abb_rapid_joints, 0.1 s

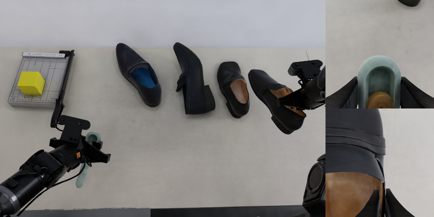R joints -19 96 -79 3 63 -27, 347 -433 195, 25 -6 -97, 7 -99 8, 5. L joints -29 67 -31 14 22 -23, 257 173 145, 55 -21 -81, -32 -95 3, 42. Camera -11 3 859, 47 -5 -88, -4 -100 4
T_ROB_R: MoveAbsJ [-19.2,96.2,-79.0,2.7,62.9,-27.3], vmax, fine, tool0;
T_ROB_R: g_MoveTo 5.5;
T_ROB_L: MoveAbsJ [-28.6,67.2,-30.9,14.3,22.1,-22.9], vmax, fine, tool0;
T_ROB_L: g_MoveTo 42.2;

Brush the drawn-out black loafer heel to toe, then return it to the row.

T_ROB_R: MoveAbsJ [-19.2,101.5,-81.9,-2.8,57.1,-17.7], vmax, fine, tool0;
T_ROB_R: g_MoveTo 0.0;
T_ROB_L: g_MoveTo 0.1;
